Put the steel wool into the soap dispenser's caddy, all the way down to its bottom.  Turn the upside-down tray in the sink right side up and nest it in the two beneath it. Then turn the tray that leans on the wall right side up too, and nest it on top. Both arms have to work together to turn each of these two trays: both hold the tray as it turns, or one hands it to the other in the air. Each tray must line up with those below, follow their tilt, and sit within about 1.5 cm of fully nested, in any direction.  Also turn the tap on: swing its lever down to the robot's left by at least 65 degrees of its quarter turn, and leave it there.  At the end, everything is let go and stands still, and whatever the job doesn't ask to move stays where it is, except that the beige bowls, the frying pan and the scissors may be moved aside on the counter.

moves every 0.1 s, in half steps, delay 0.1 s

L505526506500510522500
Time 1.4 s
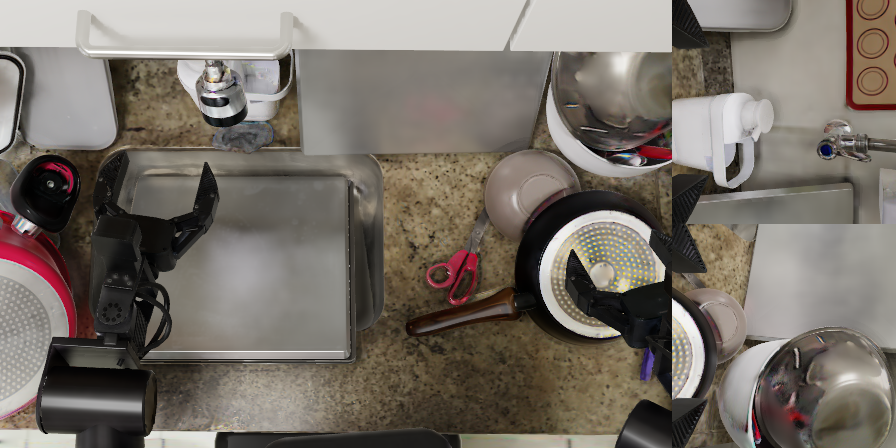C577 R588767306481559578597501522103e575755185 L447766337515527595599500485103e433758192

L512554514500520545500
L519580520497528562492e391480541
L520588523497534571492e388474558
L520590526499536574489
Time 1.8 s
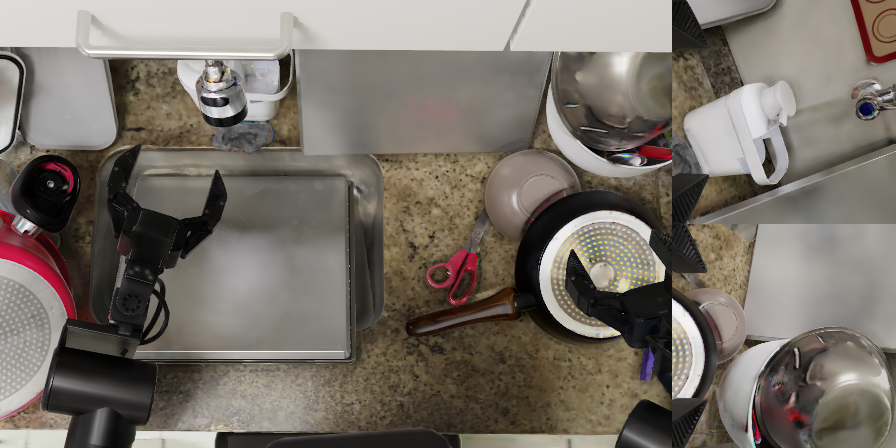C577 R588767306481559578597501522103e575755185 L449778340518533593590533471101e421756197

L520590528499536574492
L520590528499536574491
L519586529499534574494
L517586530499534574491
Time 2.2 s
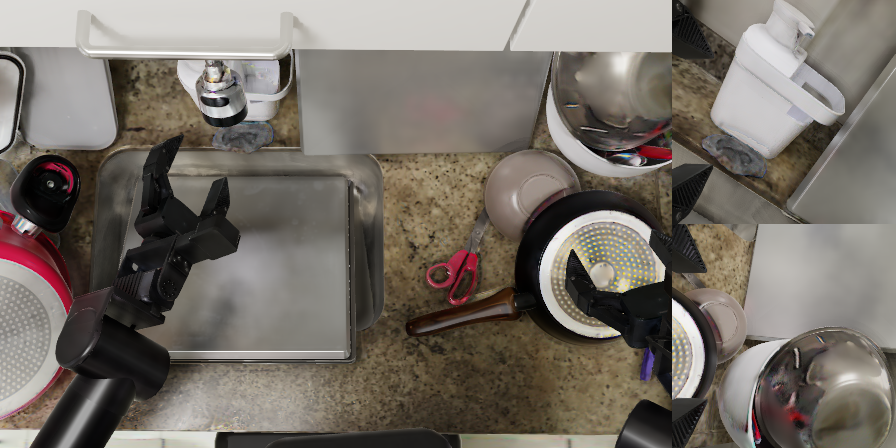C577 R588767306481559578597501522103e575755185 L453797345519545587550572452089e407751211

L518584531500534573494
L514570529501528562493
L512556525500522549495
L506526517499510525500
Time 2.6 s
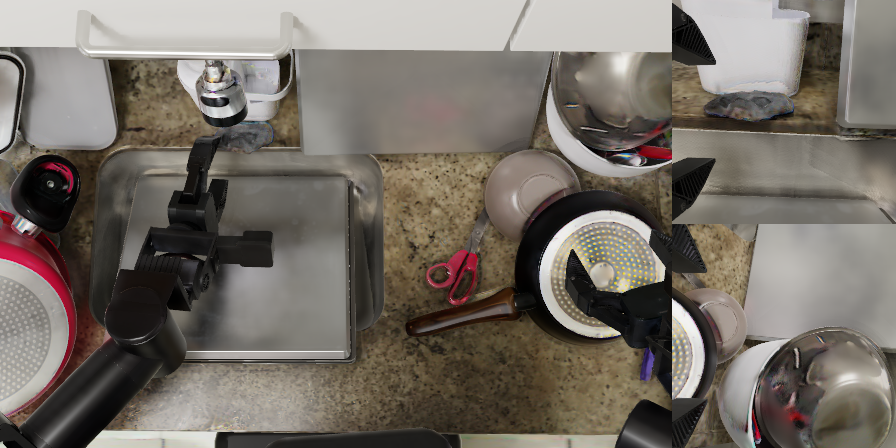C577 R588767306481559578597501522103e575755185 L456814349514554583499584446081e406750225

L504504507
L500496504
hold
hold
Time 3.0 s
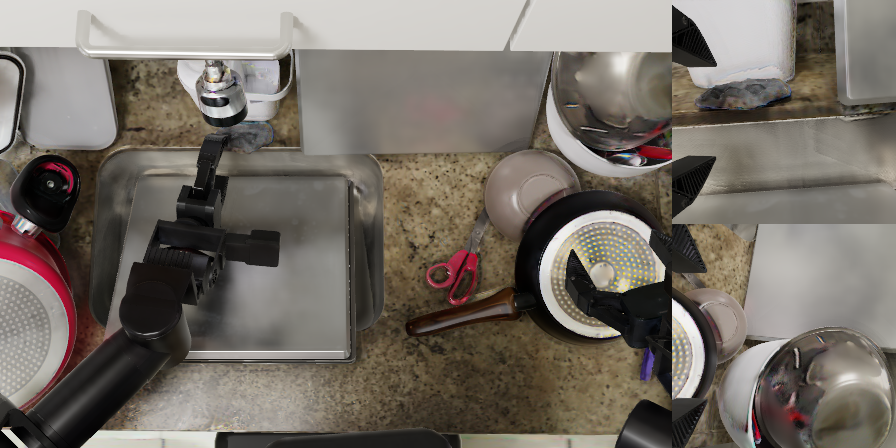C577 R588767306481559578597501522103e575755185 L457816351512555583492584446079e408750229

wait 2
L501510515500496500500
L503518530500492500500
L506522535502490499492
L508526534502492499492
L505526520500496500494
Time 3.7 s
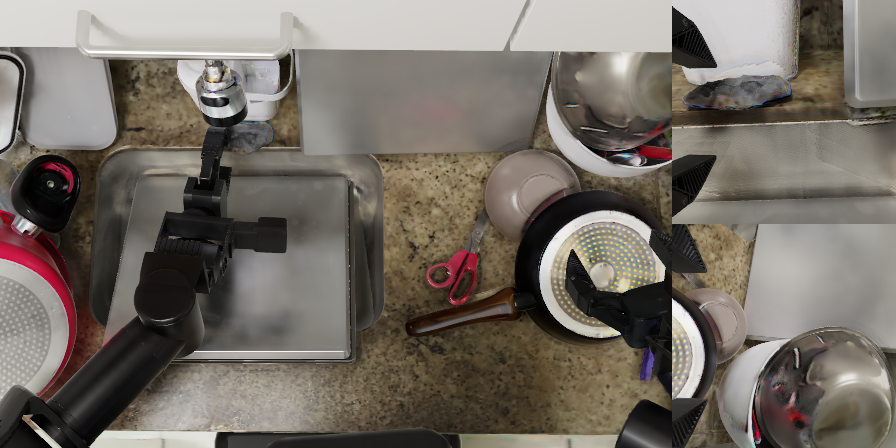C577 R588767306481559578597501522103e575755185 L457820356508555583495584446076e414752233

L504520507
L502512495
L501506488
L501502484
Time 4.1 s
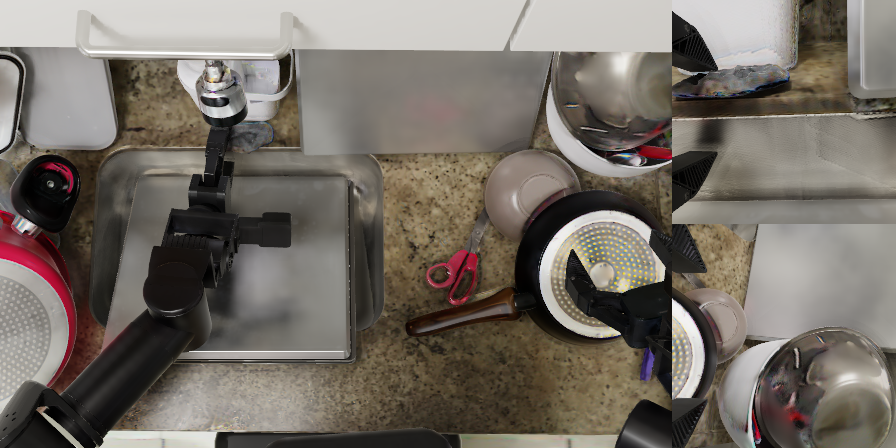C577 R588767306481559578597501522103e575755185 L457823357507554584495584446072e417753234

L498502483
L498488492508506498500
L499474503517512498500
L490468489515518499487
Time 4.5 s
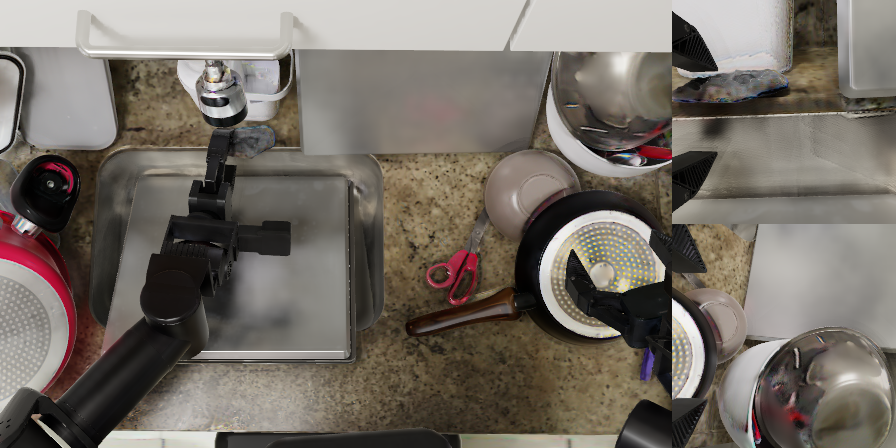C577 R588767306481559578597501522103e575755185 L458821356510550586494586450072e414752232

L489466472511524499487
L485472470508520498481
L484480472506516499487
L494490483503508501492
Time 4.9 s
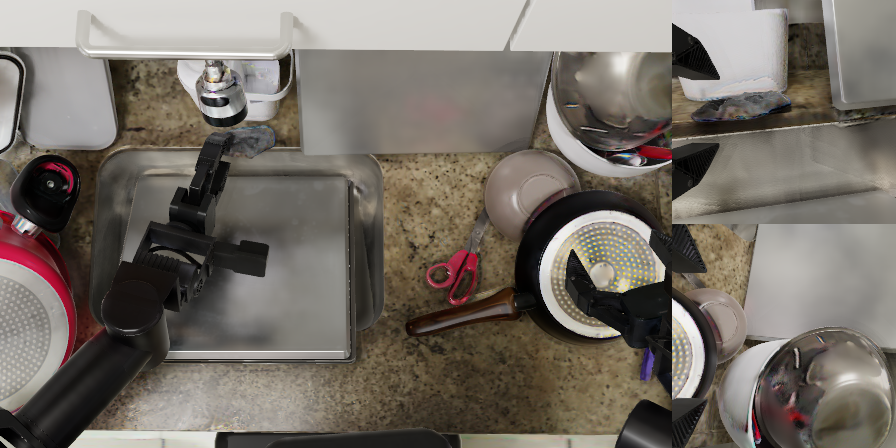C577 R588767306481559578597501522103e575755185 L457814352524543587489590459055e405748228

L493498495
hold
hold
hold
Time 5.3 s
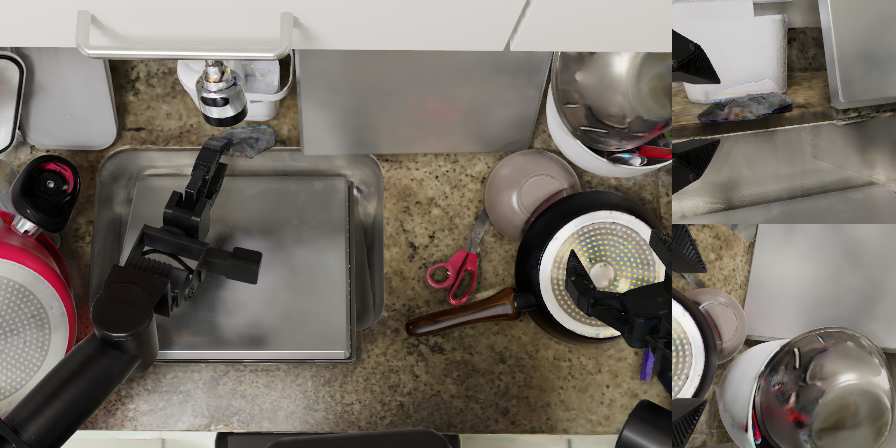C577 R588767306481559578597501522103e575755185 L456813350525542587488591459051e403747227

L504502503499502498485
L506504508499502498485
L503504510500500500468
L504502509500500500475
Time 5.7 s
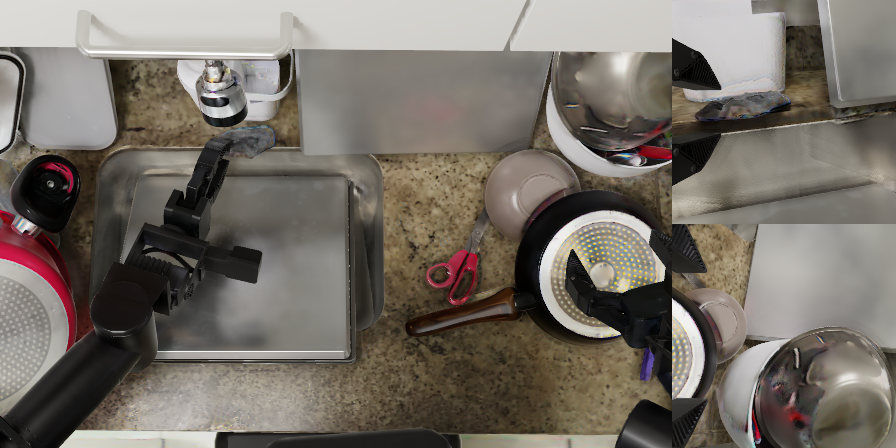C577 R588767306481559578597501522103e575755185 L457814351526543587488590459040e403747228

L503502505500500500469
L501500502500500500480
L500502500500500500489
L501504497500500500490
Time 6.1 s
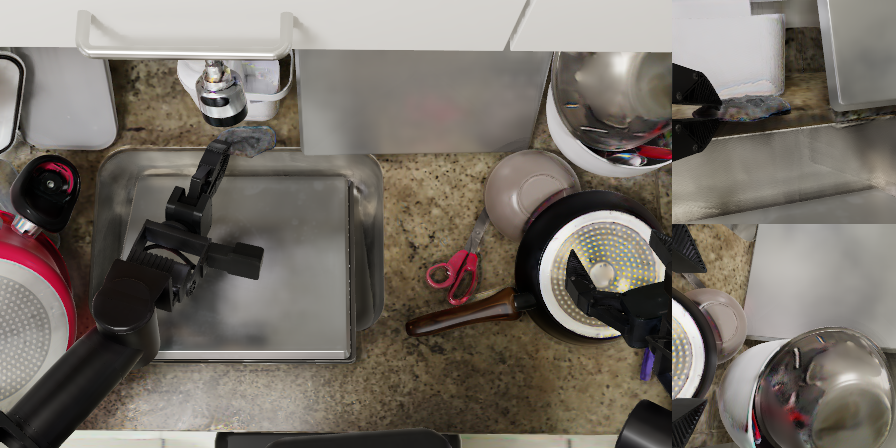C577 R588767306481559578597501522103e575755185 L457813352526542587488591459011e404747229

L501504497500500500490
hold
L500490491
L500476482
L504440471501504511490
L506410466503506521490
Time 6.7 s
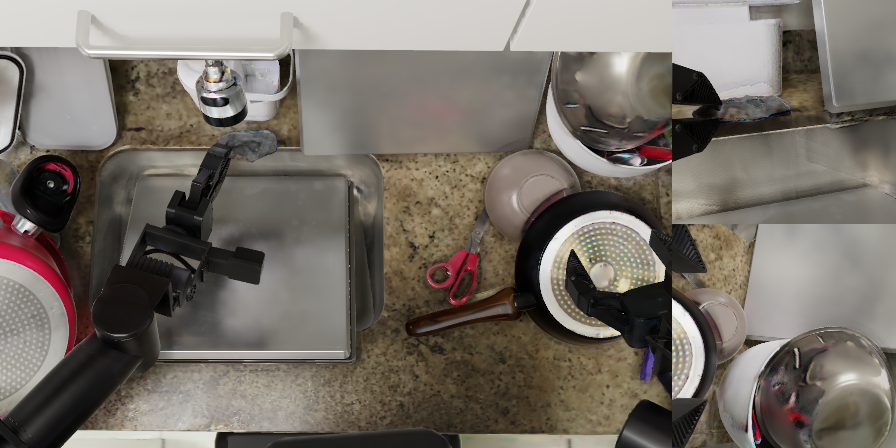C577 R588767306481559578597501522103e575755185 L458811349525544586486590459011e402746227

L522388471508512543490
L532386475508518565490
L545374487510522571490
L543370497511524573490
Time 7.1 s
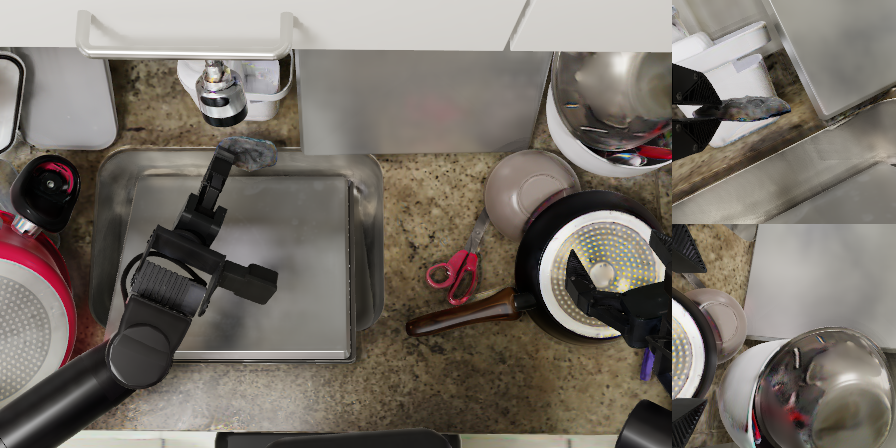C577 R588767306481559578597501522103e575755185 L461791342515550585449578464011e395740228

L545380514511524573490
L542386531512522574490
L544396552512522574491
L548398566514524573491
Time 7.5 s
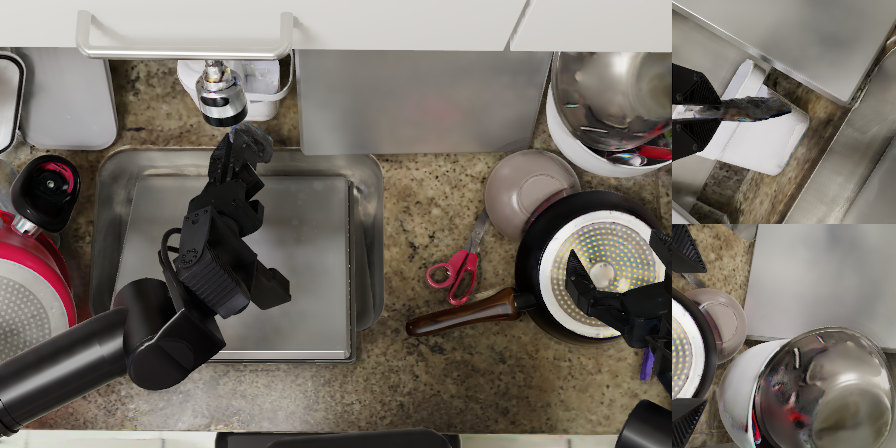C577 R588767306481559578597501522103e575755185 L469773343500552586410537478010e396734242

L538414564514520560491
L534428555512516547491
L520458531508508525491
L512474514504502504491
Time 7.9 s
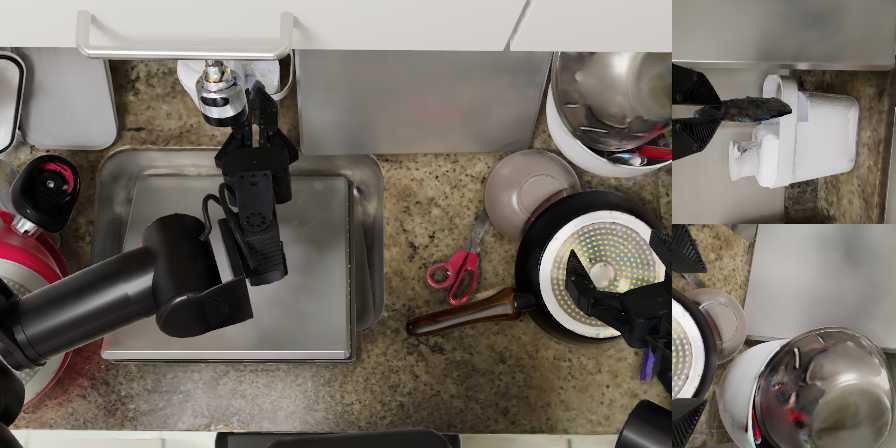C577 R588767306481559578597501522103e575755185 L474761352491546589400499491010e403729258

L502492504
L501494502
L499496503
L499496503
L501496502
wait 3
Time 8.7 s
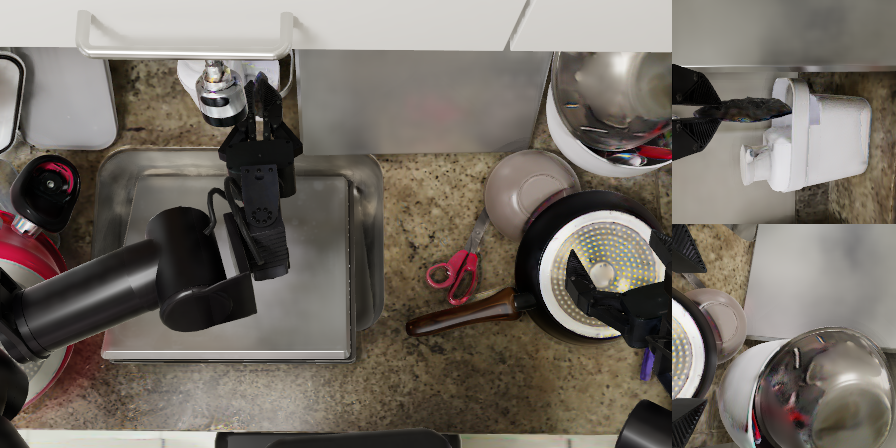C577 R588767306481559578597501522103e575755185 L476758354491544590400497492010e405728260

hold
L500500527498496496491
L499498552497492495491
L499494574498488492491
L501496584497486490491
L499516565494488492491
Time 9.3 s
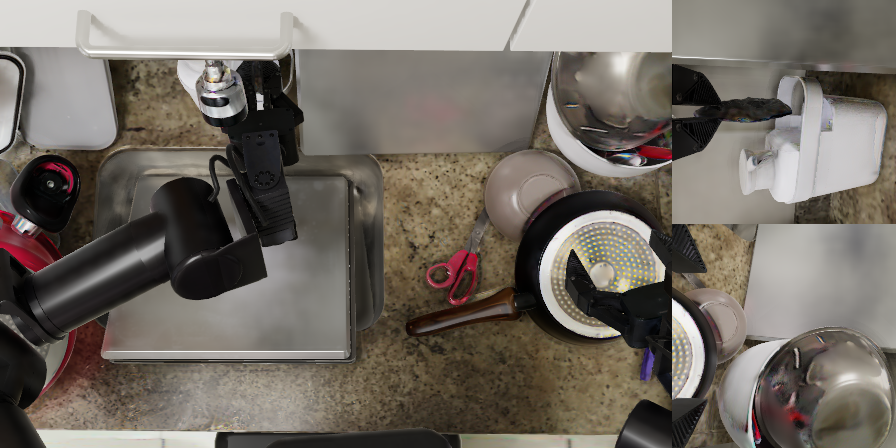C577 R588767306481559578597501522103e575755185 L475758365488546588401501486010e410728264

L500532540488494495491
L496552520484498495491
L495558513482498495491
L493564508481498498491
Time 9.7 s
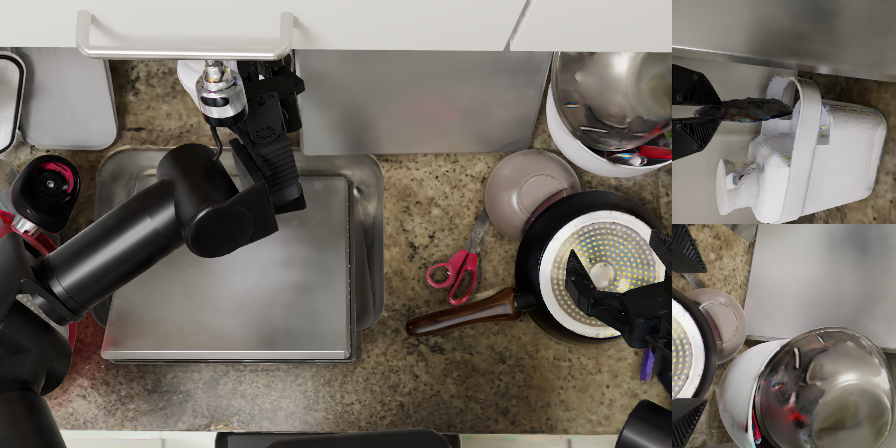C577 R588767306481559578597501522103e575755185 L475764373487553584402504482010e415728268

L496562506483500497491
L495562507483500497491
L495564507481500498491
L497554508483498497507
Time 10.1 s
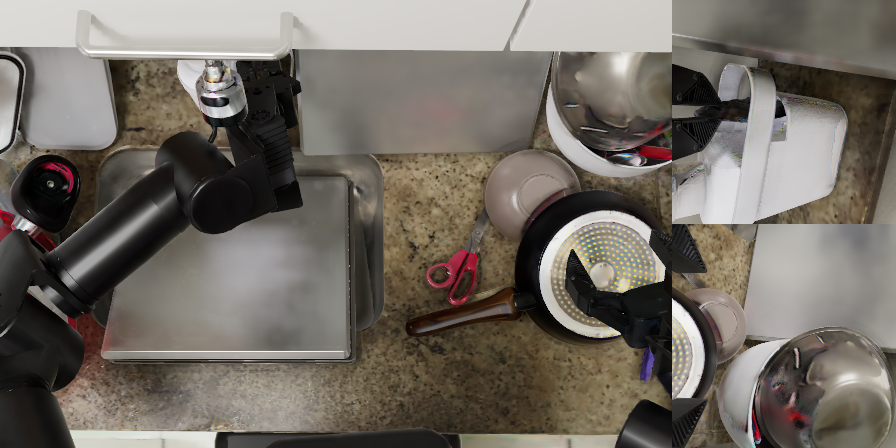C577 R588767306481559578597501522103e575755185 L474780374488566574402503481010e419728270

L497546508486498498500
L500522504493500499514
L498502501500500500506
L505480487
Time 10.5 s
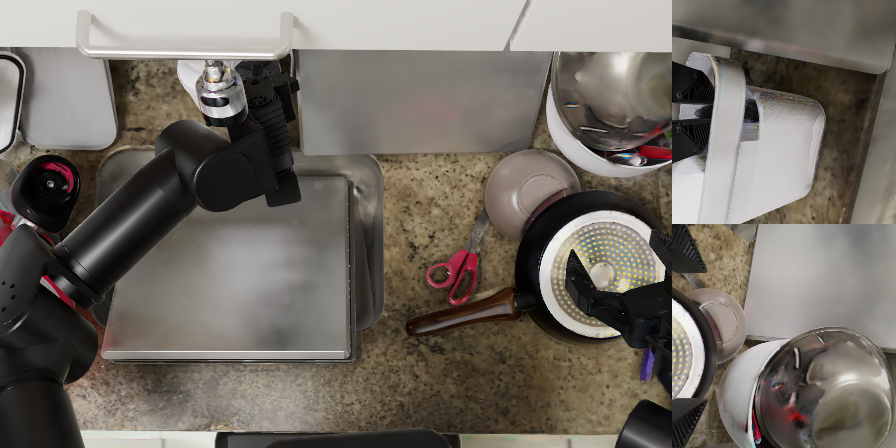C577 R588767306481559578597501522103e575755185 L473787376488571569402503480013e422728271

L505462473
L507440461512500501500
L507426452522500505500
L509440451522502505500
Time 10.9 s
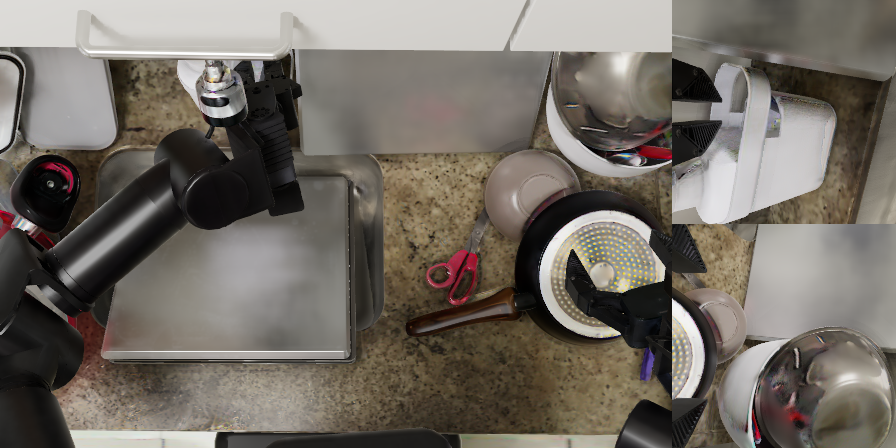C577 R588767306481559578597501522103e575755185 L474776370487566574402503480017e418728269

L508454458519502502500
L503480474510500502500
L501500488
L498504496
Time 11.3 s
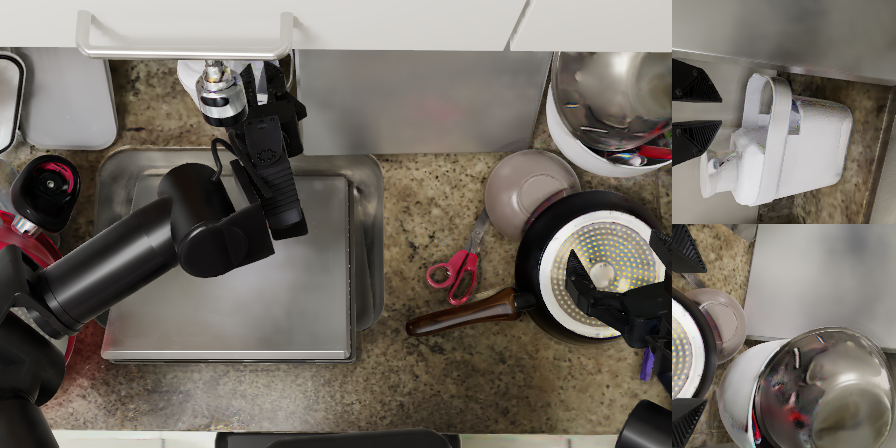C577 R588767306481559578597501522103e575755185 L475768364486558581402504481017e413730265

L498502496
L501502497
L499504498
hold
hold
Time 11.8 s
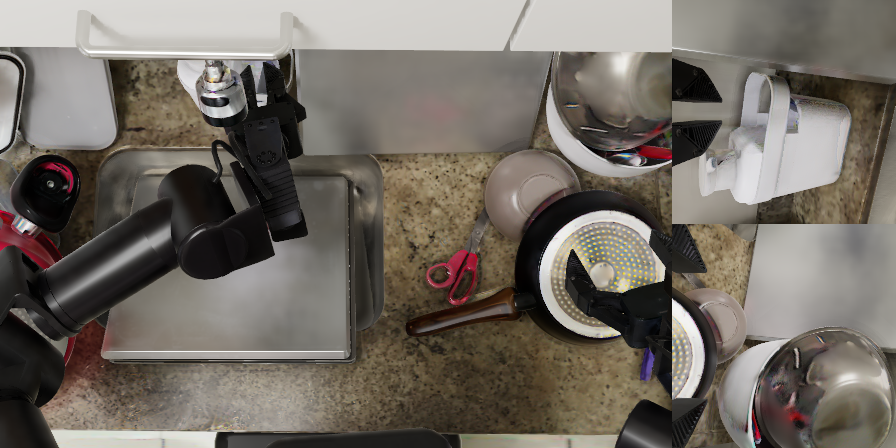C577 R588767306481559578597501522103e575755185 L475768364486558581402503481017e412730264

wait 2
L490498494513502480500
L480498487525502461500
L458512474532500448493
L455516467537500439493
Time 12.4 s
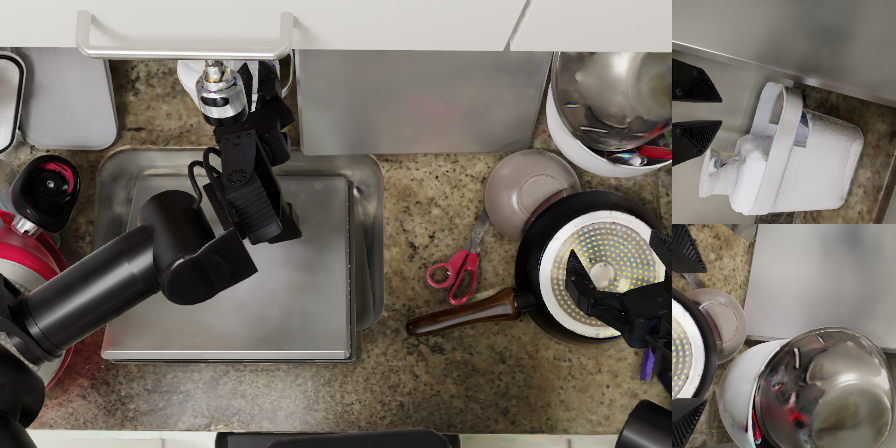C577 R588767306481559578597501522103e575755185 L474765364499546589405527485016e406734255

L452522461536500438493
L457518463534500438500
L471496472528498435500
L485474483524498430500
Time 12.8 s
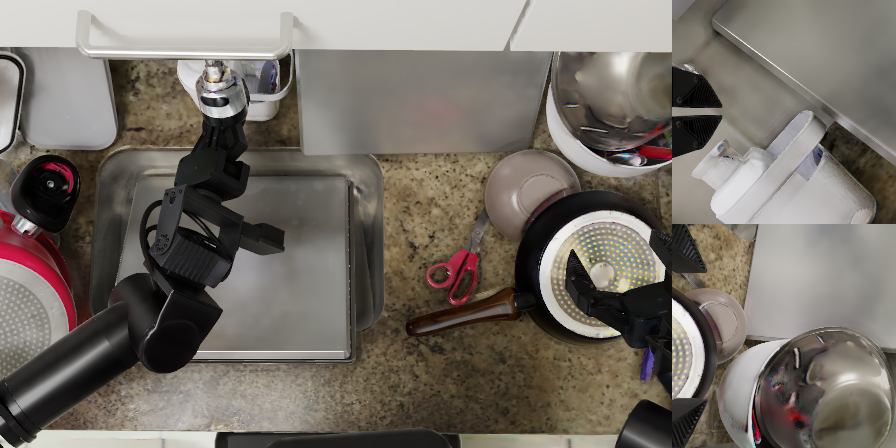C577 R588767306481559578597501522103e575755185 L467762359515514598429571501006e400741236

L507432496519500426500
L520410504512502425500
L529386513514504429500
L529388517511502432500
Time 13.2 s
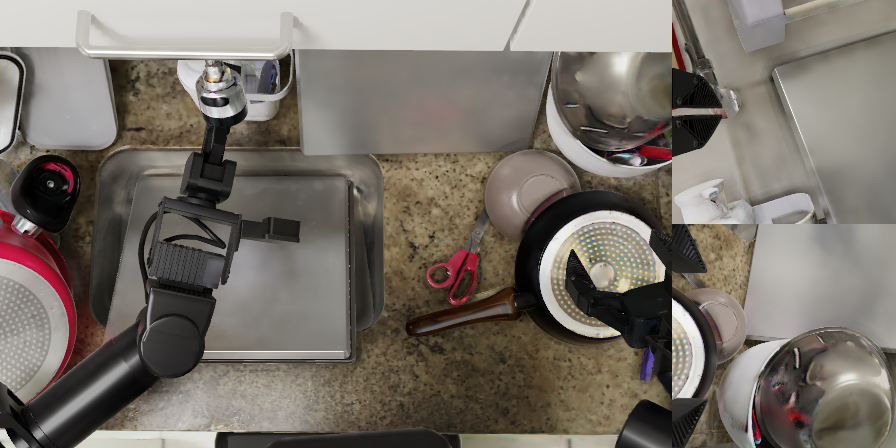C577 R588767306481559578597501522103e575755185 L468747358517492598475596512005e405748230

L519424538507502456500
L509458554505502479500
L481476547504498494500
L468476529
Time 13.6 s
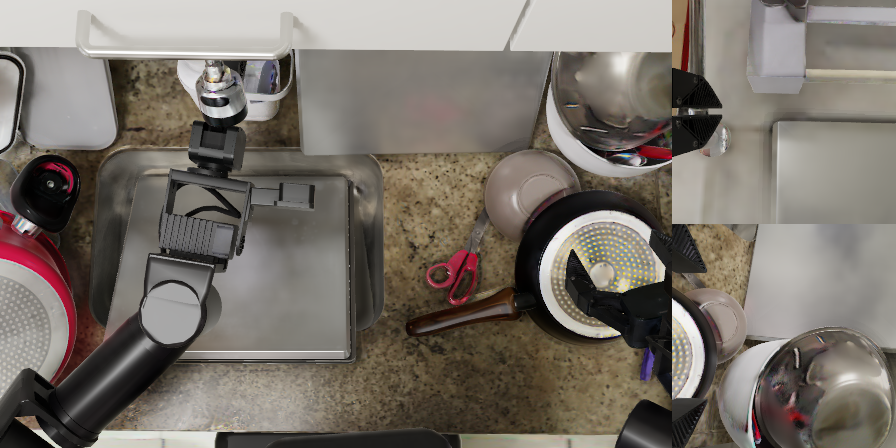C577 R588767306481559578597501522103e575755185 L471735366515484597502599516005e412751233

L456486515
L446492509
L441498507
L444502508
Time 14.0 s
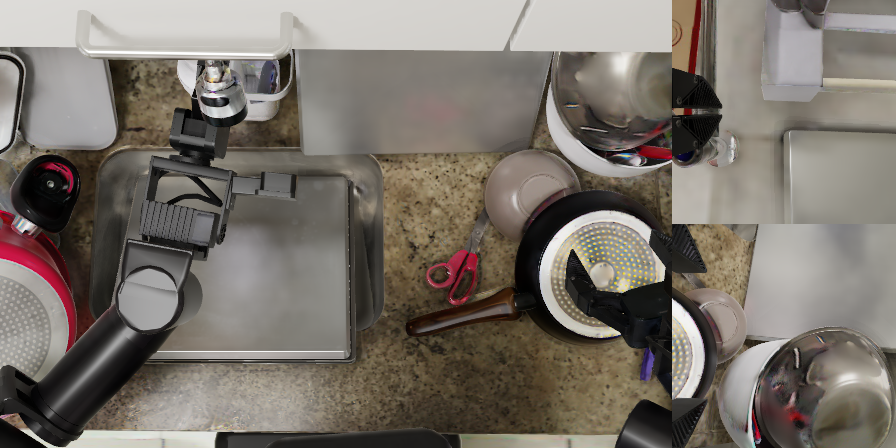C577 R588767306481559578597501522103e575755185 L466733368517482597503598517005e409749234

L466502481
L490500453
L501498444
L500498446
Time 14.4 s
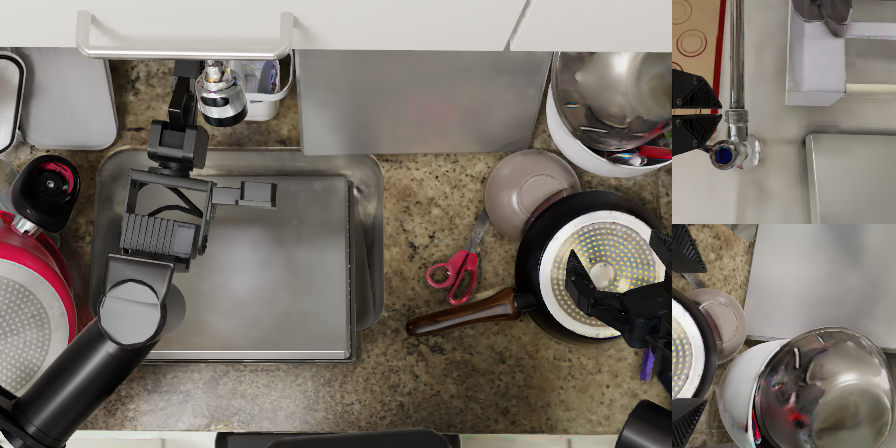C577 R588767306481559578597501522103e575755185 L460732364514482597502598518005e405748230

L500500469
L499502489
hold
hold
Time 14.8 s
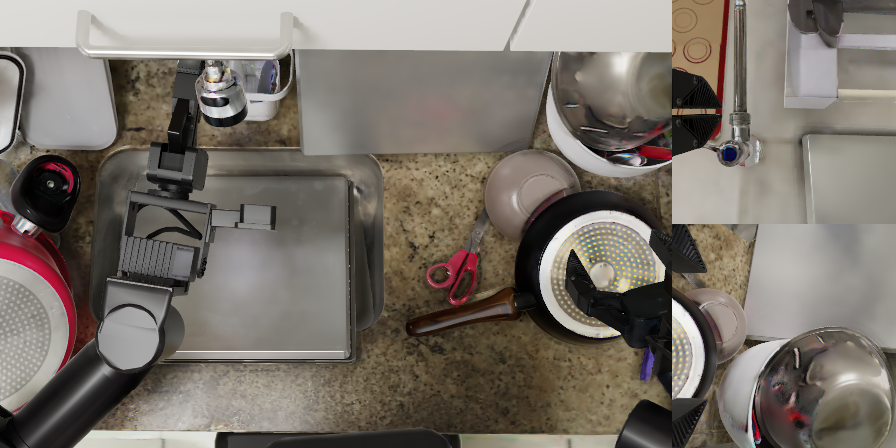C577 R588767306481559578597501522103e575755185 L460732357515483597502598517005e402747225

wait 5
L492516475478498511505
L484532450457496521505
L483536424445496529514
L477546413438496533513
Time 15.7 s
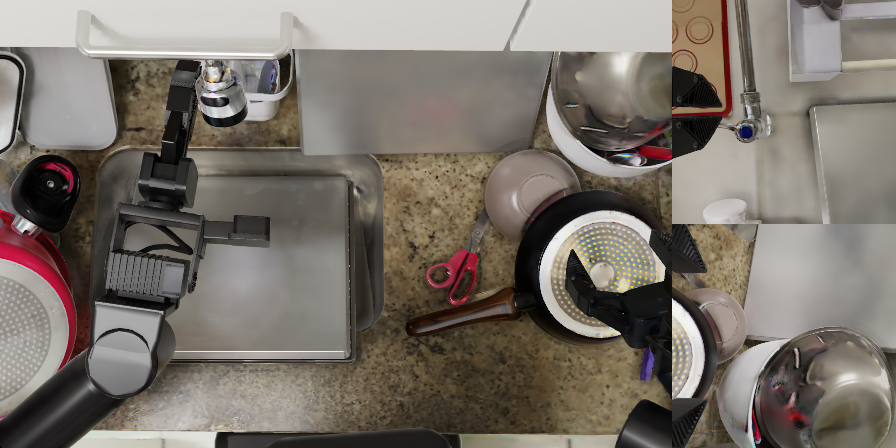C577 R588767306481559578597501522103e575755185 L457738351512507599491599494009e397743223

L471546405449498527515
L464542404462498523510
L456558397474500515506
L450562393487500509500
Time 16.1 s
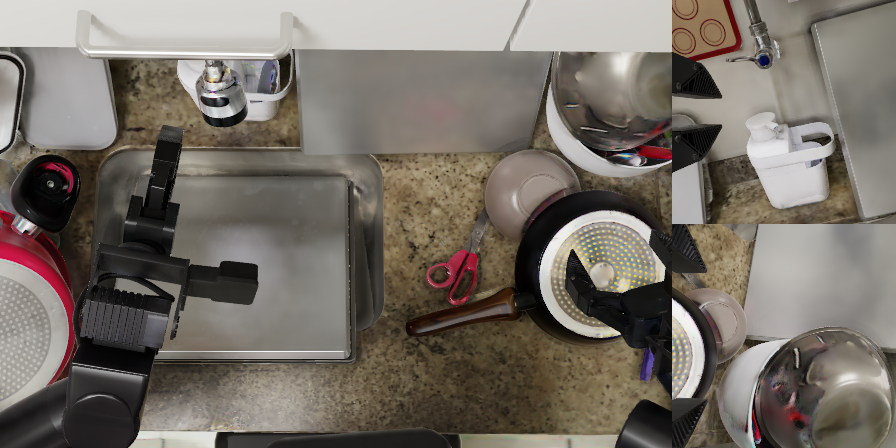C577 R588767306481559578597501522103e575755185 L450747332505541591475589461025e385730220

L442578383490500507500
L444584378493502504500
L444590374491504504500
L444590374491504504500
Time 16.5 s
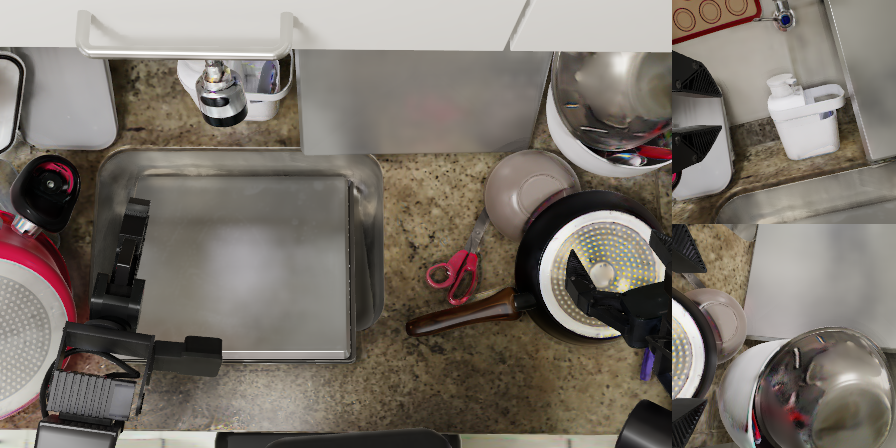C577 R588767306481559578597501522103e575755185 L438759311504542591474588460026e374709212

L445586371491504504500
L439582367493504504500e496426546
L428580364497502504500e498452519
L421578367501498502500e499476498
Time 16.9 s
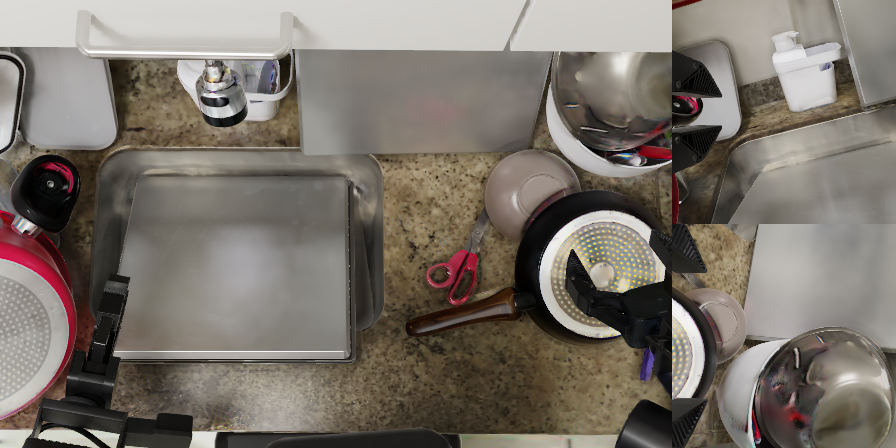C577 R588767306481559578597501522103e575755185 L429774289505546589474586457026e371693219

L425596383496488488500
L441610407493482477500
L459590444498480474500
L468580458498480474500
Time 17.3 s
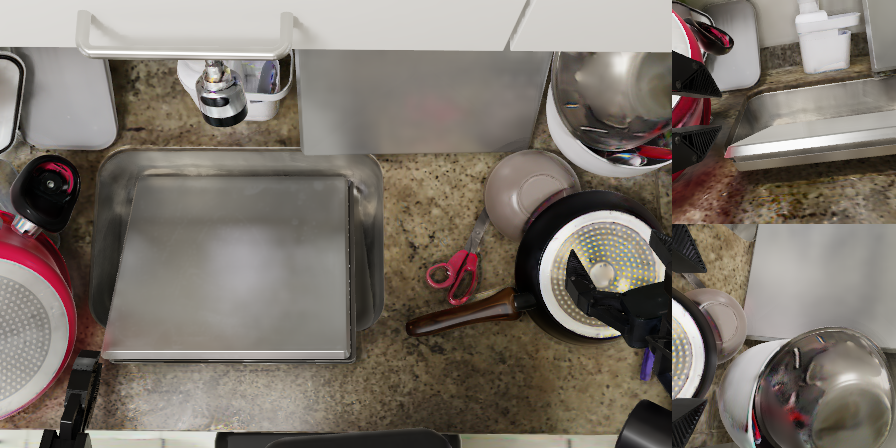C577 R588767306481559578597501522103e575755185 L416793267503547588488588454026e371693216

L483544479499488485500
L492514493
hold
hold
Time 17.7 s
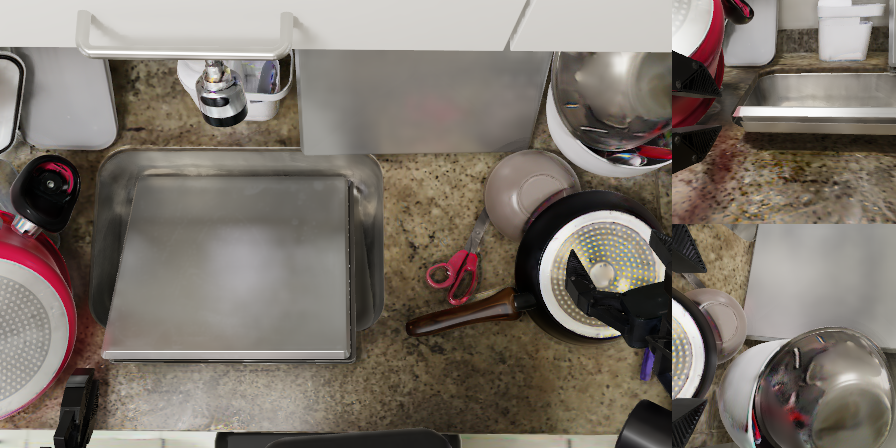C577 R588767306481559578597501522103e575755185 L413801263501548588499588452026e371698212

L503506516501510520500
L505510533501520538500
L511512546503520538500
L510516548502518537500
L504518536501508520500
